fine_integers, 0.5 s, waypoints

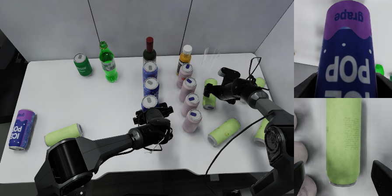R 409 -285 92, 38 11 -92, -24 -95 -22, 80. L 324 -8 141, 65 10 -75, -25 96 -9, 67. Camera -3 11 870, 46 -1 -89, -2 -100 0
40934,-28472,9249,-28893,4109,-5532,7959,32394,-755,14088,-3511,23925,92,6677

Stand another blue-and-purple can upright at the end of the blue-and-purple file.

40921,-28471,9252,-28893,4113,-5527,8018,34168,-1211,14360,-2493,23353,980,4990
